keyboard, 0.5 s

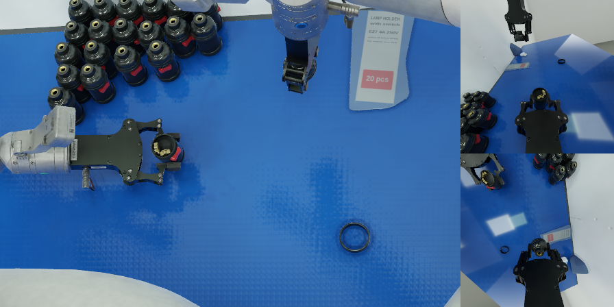R -44 688 459, -6 98 20, 33 -17 93, 39. L -248 808 420, 95 30 7, 1 18 -98, 35. Camera 861, -17 88 44, 98 19 0

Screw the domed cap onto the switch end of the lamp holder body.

R> a8 f9 s4 i8 q2 j2 x39 L> d53 r4 w31 i9 q10 x35
